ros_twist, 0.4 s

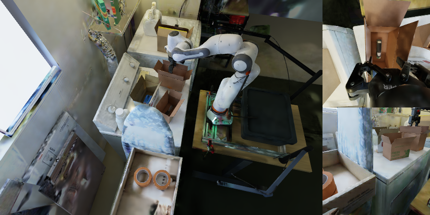R 428 -171 192, -3 0 -100, 11 99 0, 88. Camera 277 834 1257, 13 -50 -85, -97 -24 -1

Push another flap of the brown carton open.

twist: {linear: {x: -0.012, y: -0.083, z: 0.003}, angular: {x: 0.00, y: 0.01, z: 0.00}}
gripper: {position: 0.088}
